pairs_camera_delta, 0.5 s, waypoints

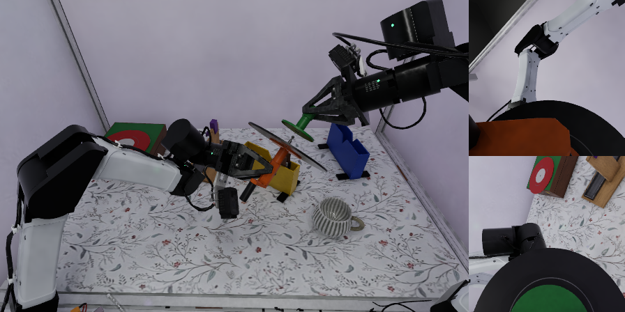R 145 -85 498, -78 18 60, 63 35 70, 20. L 67 26 514, 83 20 -52, 48 23 85, 20. Camera 654, -2 -76 -65

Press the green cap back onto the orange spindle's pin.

R: position x=-2 y=+1 z=+4 rotation rx=-0.3 ry=+0.1 rz=-0.8 grip=-20 | L: position x=+0 y=+0 z=+0 grip=-20
